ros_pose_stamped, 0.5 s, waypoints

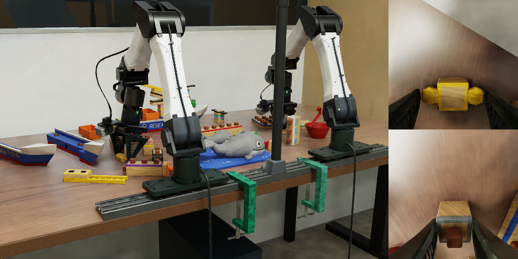R 350 -325 30, 0 0 -100, 98 -18 0, 36. L 320 293 21, -6 25 -97, 98 21 -1, 70. Camera -784 651 379, 86 -46 -24, -47 -88 0
right_pose: {position: {x: 0.3503, y: -0.3246, z: 0.0302}, orientation: {x: 0.767, y: 0.642, z: -0.002, w: 0.001}}
right_gripper: {position: 0.0363}
left_pose: {position: {x: 0.3202, y: 0.2930, z: 0.0211}, orientation: {x: -0.622, y: -0.772, z: -0.079, w: 0.103}}
left_gripper: {position: 0.0701}

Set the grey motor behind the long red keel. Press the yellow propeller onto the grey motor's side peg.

right_pose: {position: {x: 0.3531, y: -0.3218, z: 0.0559}, orientation: {x: 0.772, y: 0.635, z: 0.004, w: -0.002}}
right_gripper: {position: 0.0200}
left_pose: {position: {x: 0.3210, y: 0.2925, z: 0.0491}, orientation: {x: -0.622, y: -0.772, z: -0.078, w: 0.104}}
left_gripper: {position: 0.0521}
